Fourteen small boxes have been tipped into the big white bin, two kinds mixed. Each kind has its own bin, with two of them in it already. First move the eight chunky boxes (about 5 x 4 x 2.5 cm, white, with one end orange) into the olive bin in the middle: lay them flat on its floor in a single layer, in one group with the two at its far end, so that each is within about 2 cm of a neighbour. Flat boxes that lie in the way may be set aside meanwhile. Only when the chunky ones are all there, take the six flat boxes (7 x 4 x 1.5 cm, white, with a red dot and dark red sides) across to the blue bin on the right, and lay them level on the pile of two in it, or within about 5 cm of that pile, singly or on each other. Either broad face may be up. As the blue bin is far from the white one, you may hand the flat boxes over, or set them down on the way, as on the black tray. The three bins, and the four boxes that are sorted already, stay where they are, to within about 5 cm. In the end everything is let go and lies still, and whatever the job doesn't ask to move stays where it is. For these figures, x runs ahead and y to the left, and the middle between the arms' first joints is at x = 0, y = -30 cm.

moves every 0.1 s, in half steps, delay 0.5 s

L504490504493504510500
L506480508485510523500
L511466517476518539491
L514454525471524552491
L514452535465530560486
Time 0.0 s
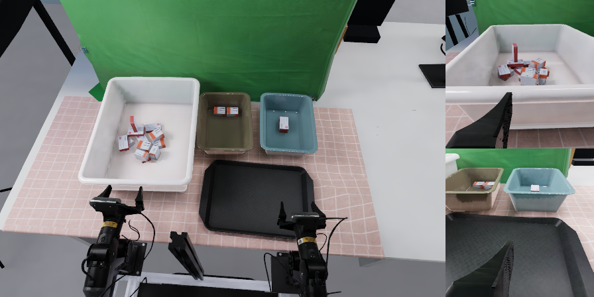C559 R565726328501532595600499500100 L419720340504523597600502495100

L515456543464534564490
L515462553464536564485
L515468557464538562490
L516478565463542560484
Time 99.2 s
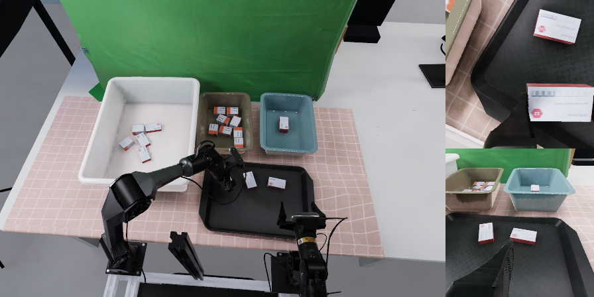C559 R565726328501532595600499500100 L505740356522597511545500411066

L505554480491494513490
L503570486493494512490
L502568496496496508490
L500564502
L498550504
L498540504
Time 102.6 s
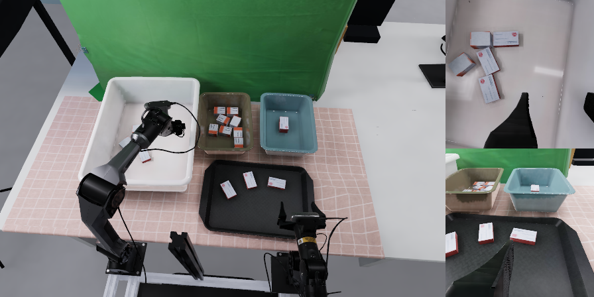C559 R565726328501532595600499500100 L443720397487590541597503524066

L394536504512456503500
L432544508508476504500
L464536506504490504500
L484522503
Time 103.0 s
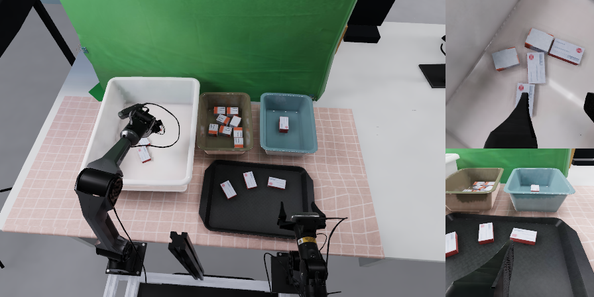C559 R565726328501532595600499500100 L420729399472589535582503557066

L488508501
L490502499
L490504497
L490504497
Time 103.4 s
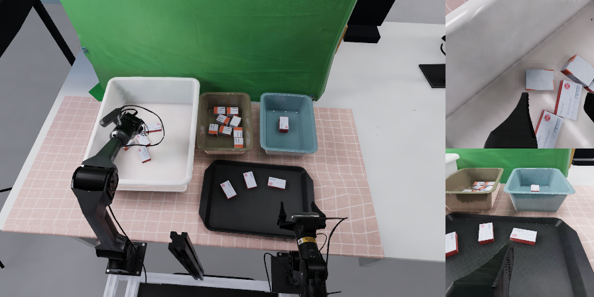C559 R565726328501532595600499500100 L404734400463587533566500575066

L492502498
L496502498
hold
hold
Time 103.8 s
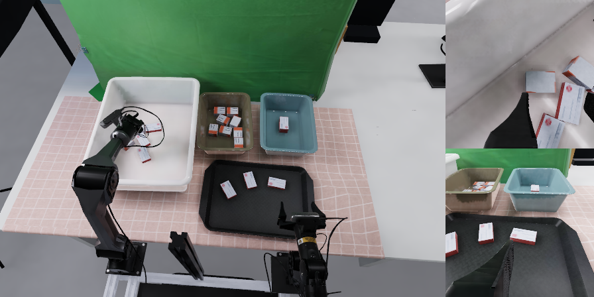C559 R565726328501532595600499500100 L404736401462586534565499576066

hold
L490516507
L483532515
L477554521
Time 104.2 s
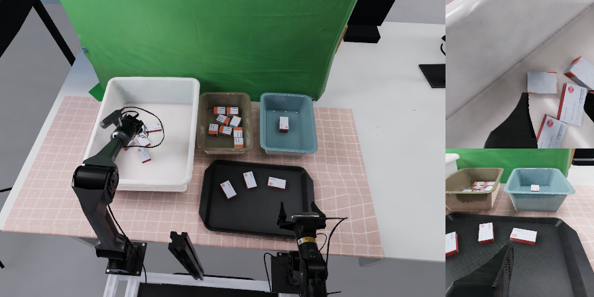C559 R565726328501532595600499500100 L403736401461586534565500576066

L475568523
L481568519
L487560515
L495542512
L497530510
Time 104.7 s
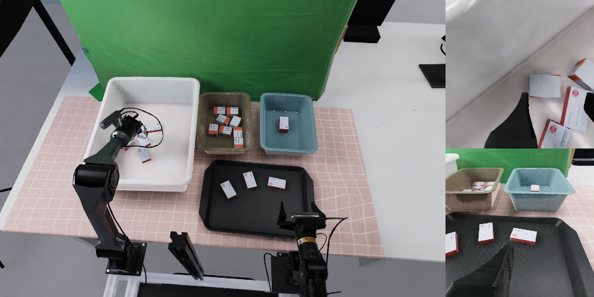C559 R565726328501532595600499500100 L401741402461586533565500576066

L498518506502500500469
L498508504500500500469
L500502502500500500483
L500502502500500500484
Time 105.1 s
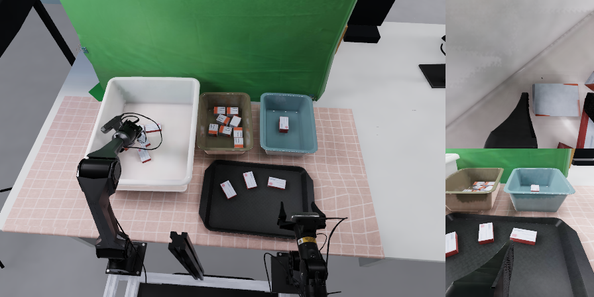C559 R565726328501532595600499500100 L398752404461586532565501576066

L502486500500500500484
L502470500500500500484
L510444501500502500490
L516418505502504500490
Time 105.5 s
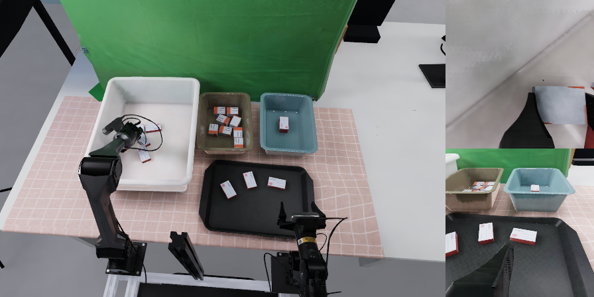C559 R565726328501532595600499500100 L397754405461586533565500576052

L552402525502514502490
L585400541502526504490
L621404551504538504490
L637406550504546504490
L645410544506548506490
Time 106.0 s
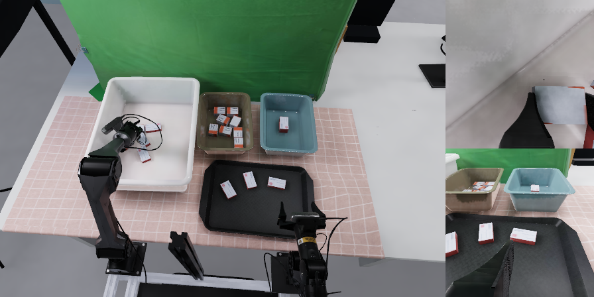C559 R565726328501532595600499500100 L397751405461586532565502576052

L648412535506550506490
L652418525506552506490
L651420517506552504490
L655420505506552504490
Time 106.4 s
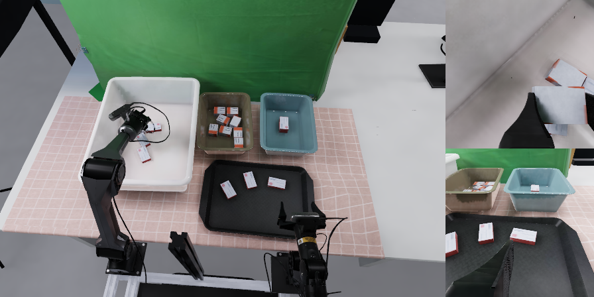C559 R565726328501532595600499500100 L410738411464585538575502566052

L656420497508552504490
L659430483506552506490
L661438475506550506490
L660464465502546506490
